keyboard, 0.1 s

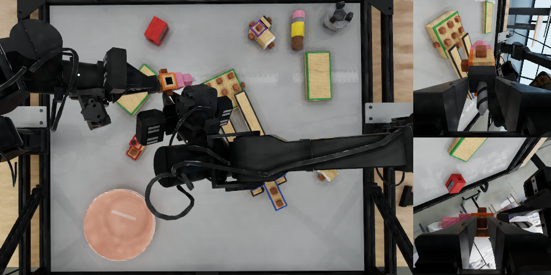R -76 522 84, -53 53 66, -82 -52 -23, 13. L -113 501 104, 87 49 0, 49 -87 4, 30. Camera 716, -1 100 1, 100 1 0

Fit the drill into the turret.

R> x13 L> d1 f1 k1 e1 j1 x30
